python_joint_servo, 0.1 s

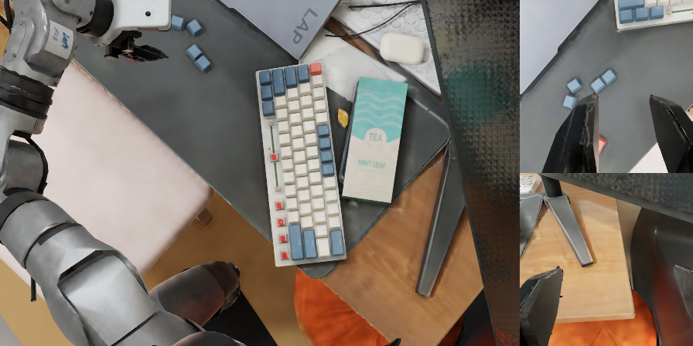R joints 28 -9 7 -46 8 26 5, 230 -134 96, 92 19 -33, 20 -98 -2, 80. L joints 17 74 47 14 -11 23 -81, 202 397 145, 51 -26 -82, -57 -81 -9, 37. Camera 125 65 878, 11 15 -98, 82 -57 0
right.servo_j([0.491, -0.164, 0.123, -0.803, 0.146, 0.449, 0.096])
right.gripper.move(0.080)
left.servo_j([0.297, 1.285, 0.816, 0.242, -0.194, 0.409, -1.418])
left.gripper.move(0.037)

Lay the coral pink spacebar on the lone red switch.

left.servo_j([0.337, 1.386, 0.702, 0.404, -0.181, 0.194, -1.372])
left.gripper.move(0.036)
